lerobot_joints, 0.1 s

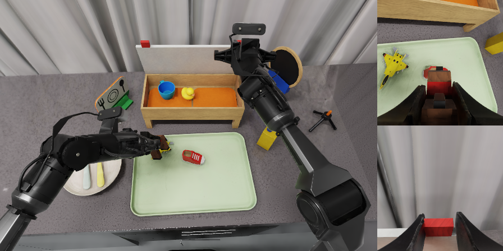R joints 24 105 -104 -52 31 55, 548 -156 280, 96 -3 -27, -3 -100 0, 28. L joints -22 71 -69 -24 53 -9, 281 91 192, 45 -53 -72, -24 -84 48, 24. Camera 4 -2 722, 53 0 -85, -2 -100 -1
{"right_j1.pos": 24.4, "right_j2.pos": 104.6, "right_j3.pos": -104.1, "right_j4.pos": -51.8, "right_j5.pos": 30.8, "right_j6.pos": 55.3, "right_grip.pos": 28, "left_j1.pos": -22.4, "left_j2.pos": 71.1, "left_j3.pos": -68.9, "left_j4.pos": -23.8, "left_j5.pos": 52.6, "left_j6.pos": -9.4, "left_grip.pos": 24}

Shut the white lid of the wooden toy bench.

{"right_j1.pos": 24.6, "right_j2.pos": 104.3, "right_j3.pos": -104.0, "right_j4.pos": -52.4, "right_j5.pos": 30.6, "right_j6.pos": 55.8, "right_grip.pos": 19, "left_j1.pos": -22.4, "left_j2.pos": 71.1, "left_j3.pos": -68.9, "left_j4.pos": -23.8, "left_j5.pos": 52.6, "left_j6.pos": -9.4, "left_grip.pos": 18}
